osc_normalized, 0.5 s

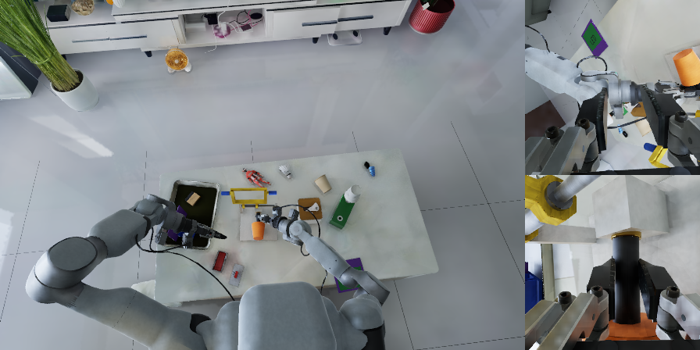R 490 32 49, 42 60 -68, -14 -70 -70, 21. L 332 174 358, -15 -76 -63, 42 52 -74, 27. Camera 69 29 1474, 42 -2 -91, -7 -100 -1

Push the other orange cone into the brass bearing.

[-0.001, 0.000, 0.002, -0.003, 0.002, -0.013, 0.25, 0.001, 0.000, 0.002, 0.000, 0.000, 0.000, 0.46]
